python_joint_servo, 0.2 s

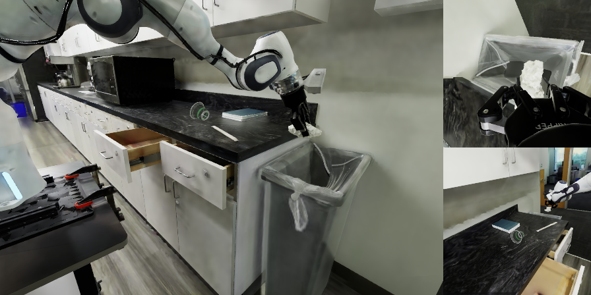R joints -26 58 0 -63 -1 152 -133, 806 -397 55, 46 -22 -86, -86 -33 -38, 50. Camera 87 -737 248, 63 70 -34, 74 -67 1
arm.servo_j([-0.456, 1.017, -0.005, -1.105, -0.015, 2.660, -2.321])
arm.gripper.move(0.050)

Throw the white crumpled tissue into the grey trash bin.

arm.servo_j([-0.456, 1.090, -0.011, -0.989, -0.003, 2.634, -2.290])
arm.gripper.move(0.010)
